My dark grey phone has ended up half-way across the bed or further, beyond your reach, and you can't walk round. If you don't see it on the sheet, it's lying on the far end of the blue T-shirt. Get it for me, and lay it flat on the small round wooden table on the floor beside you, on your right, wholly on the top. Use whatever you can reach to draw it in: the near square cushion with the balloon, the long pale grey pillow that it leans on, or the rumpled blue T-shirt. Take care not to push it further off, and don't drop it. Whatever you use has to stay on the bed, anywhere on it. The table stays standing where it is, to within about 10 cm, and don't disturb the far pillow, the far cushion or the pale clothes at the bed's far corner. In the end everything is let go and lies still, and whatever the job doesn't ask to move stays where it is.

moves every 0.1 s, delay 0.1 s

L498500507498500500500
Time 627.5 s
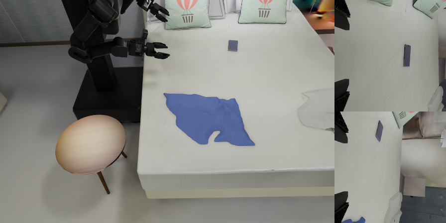C549 R499718571596524514515497401082e351698556 L498722684581558487485499401082e379711707

L496500515496499499500
L491501535493497499500
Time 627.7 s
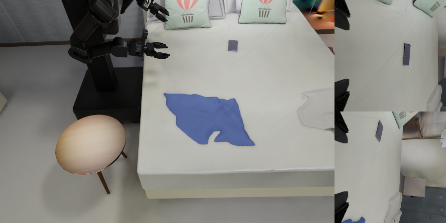C549 R499718571596524514515497401082e351698556 L497722684581557485484497401082e377710708

L485502548490497499500e455468524
L483503560490496499500e453463523
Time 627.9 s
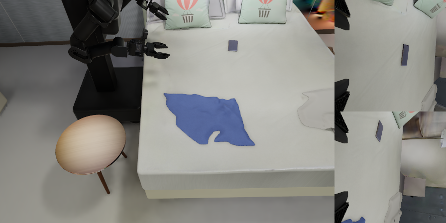C549 R499718571596524514515497401082e351698556 L496721690582554482485490402082e370706710

L481505563489496500500
L482504563488496499500
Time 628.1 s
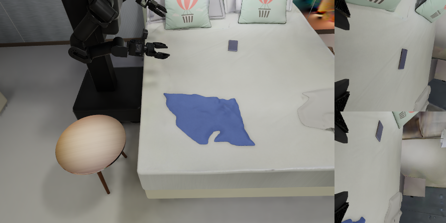C549 R499718571596524514515497401082e351698556 L492721701583552478486482403082e361700714

L483502563488495498500
L484504562488495499500
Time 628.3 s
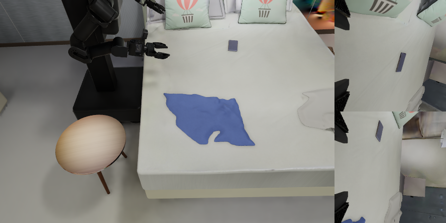C549 R499718571596524514515497401082e351698556 L489722713584548475487473405082e357696715

L486505561487496499500e495487513
L488506561488496498500e500489518
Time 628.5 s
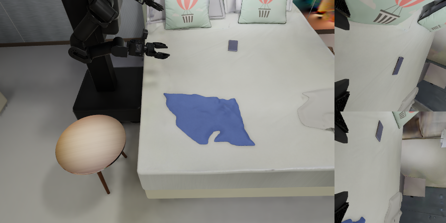C549 R499718571596524514515497401082e351698556 L486722724585545472489464407082e355694716

L489507561488496498500
L490509560487496498500
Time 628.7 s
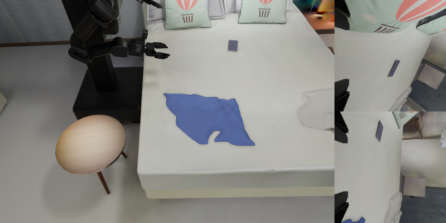C549 R499718571596524514515497401082e351698556 L483724736586541470490456411082e355692720

L493509560487496498500
L494511559487496498500
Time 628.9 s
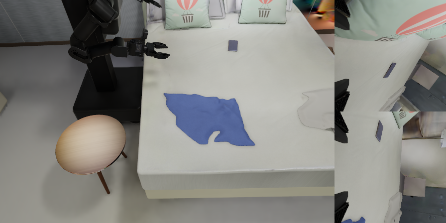C549 R499718571596524514515497401082e351698556 L481726747587537468491447415082e358691723

L496512559487497498500
L496513557488497498500
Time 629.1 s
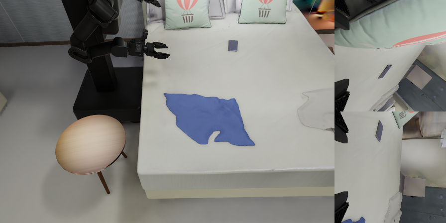C549 R499718571596524514515497401082e351698556 L480728759589532467492439421082e362690729

L497513555488497498500
L497512546489497499500
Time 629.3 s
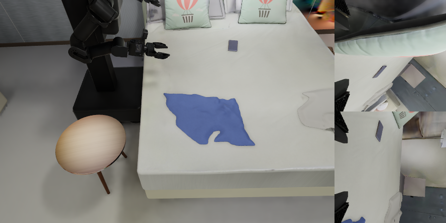C549 R499718571596524514515497401082e351698556 L479730770590528465492433426082e368689734

L498510538492498499500
L500507524495499499500
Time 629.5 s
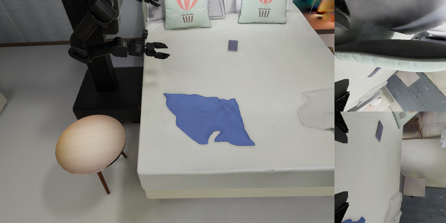C549 R499718571596524514515497401082e351698556 L478732779591524465493428431082e374687739

L500506516497499500500
L501503506
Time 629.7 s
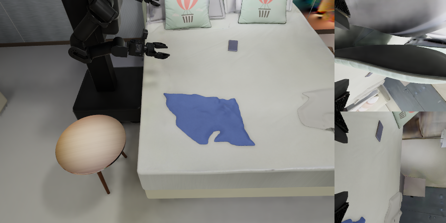C549 R499718571596524514515497401082e351698556 L477733783591522465493425434082e378686742

L501501502
hold
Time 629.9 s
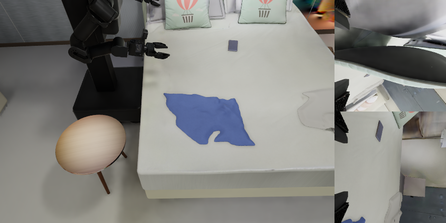C549 R499718571596524514515497401082e351698556 L477734784591522465493425434082e380686743

hold
L500499494502499500500
L501497488503498500500
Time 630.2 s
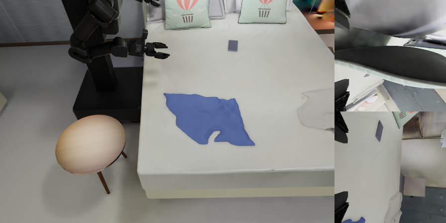C549 R499718571596524514515497401082e351698556 L478734784591522465493425434082e379686742

L506497479504497499494
L512497473506496499494
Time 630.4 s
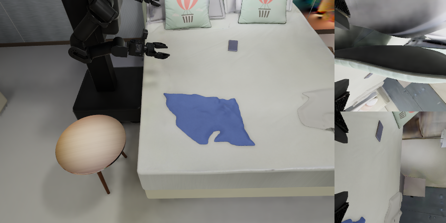C549 R499718571596524514515497401082e351698556 L479733781592524468495427432082e376688739

L525502476503498499485
L535506483500500499487
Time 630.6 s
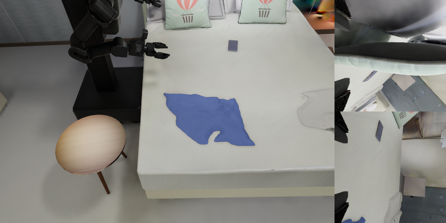C549 R499718571596524514515497401082e351698556 L482734776593524471496430429078e373691735

L539508486500500500490
L536508487500500500495
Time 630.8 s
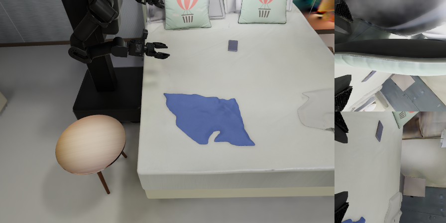C549 R499718571596524514515497401082e351698556 L489735773593524471496430429069e376694735

L533507488
L532508490
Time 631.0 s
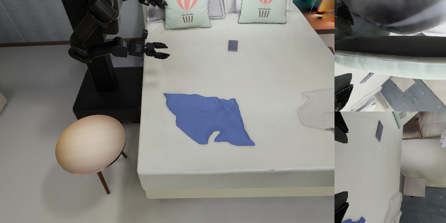C549 R499718571596524514515497401082e351698556 L496737771593524472497430429066e380695735

L518503494500500500482
L505499498500501499482
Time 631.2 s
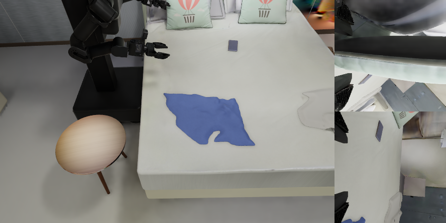C549 R499718571596524514515497401082e351698556 L501738769593524472497430429065e384697735

L497499501500500499469
L496499502500500500477
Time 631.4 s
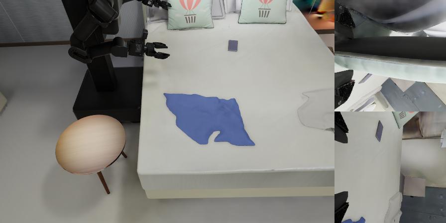C549 R499718571596524514515497401082e351698556 L502738769593524471496430429052e384697735

L496500501500500501469
L496500501500500500476
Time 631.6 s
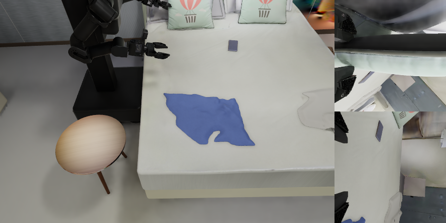C549 R499718571596524514515497401082e351698556 L501738769593524471496430429037e384697735

L497497502500500500468
L497496502500500499476
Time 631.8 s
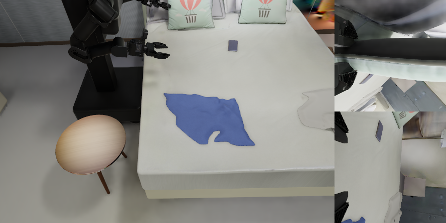C549 R499718571596524514515497401082e351698556 L500739769592525471496430429023e384696735

L498496502500500499479
L500497501500500499480
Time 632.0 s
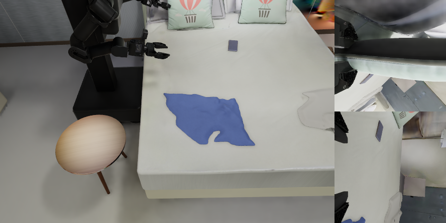C549 R499718571596524514515497401082e351698556 L499738769592525471496430429021e383696735

L504492497503500499481
L508487493506501499481
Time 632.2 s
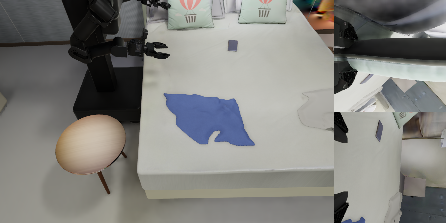C549 R499718571596524514515497401082e351698556 L499738769592525471497430429020e383696735

L517476482511504499490
L524467474515505499490
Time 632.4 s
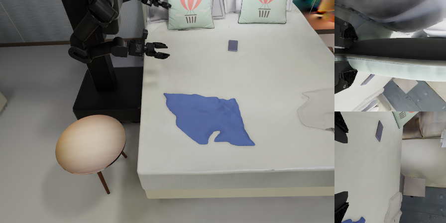C549 R499718571596524514515497401082e351698556 L501736767592527472496434425020e382696734

L530466468517507498490
L532471467518507497490
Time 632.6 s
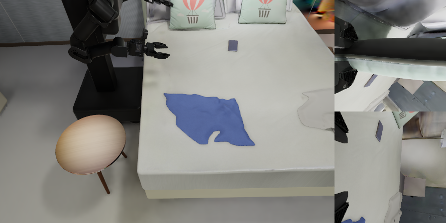C549 R499718571596524514515497401082e351698556 L506730762591531471494443418020e382696734

L538478465518507498490
L543481463518508498490
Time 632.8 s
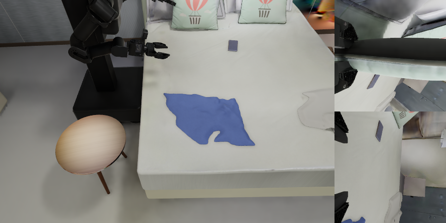C549 R499718571596524514515497401082e351698556 L513726756590534472490454412020e383696735

L549484463515509498490
L554488464511509498490
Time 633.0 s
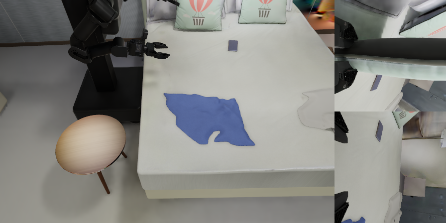C549 R499718571596524514515497401082e351698556 L522724749588537471485465408020e388695737

L558491468506508499490
L560493471503507500490
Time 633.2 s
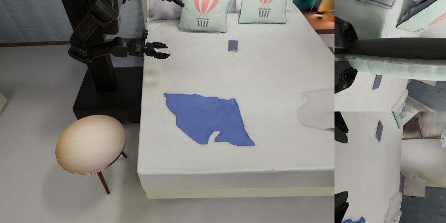C549 R499718571596524514515497401082e351698556 L532722743587539469479471407020e397694739

L560494474501507501490
L560495474500507501490
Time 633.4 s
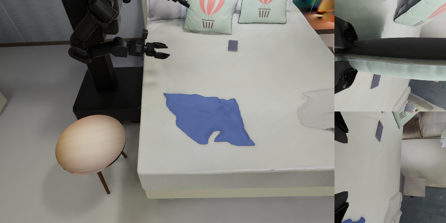C549 R499718571596524514515497401082e351698556 L544722738585540465475472407020e409693740

L556495477500507500490
L553496480501506500490
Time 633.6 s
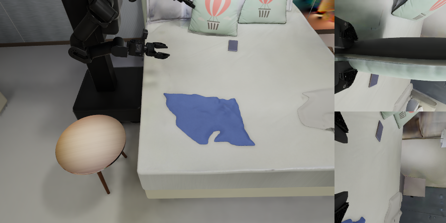C549 R499718571596524514515497401082e351698556 L555723733583541462471472408020e421691739

L543496484501504500490
L535495488500503500490
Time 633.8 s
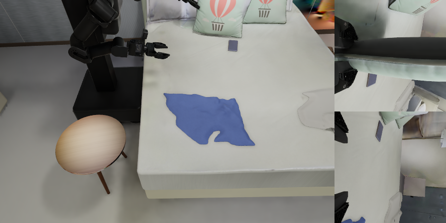C549 R499718571596524514515497401082e351698556 L564723730581542459468472409020e431688736

L523496492
L516495494500502499490
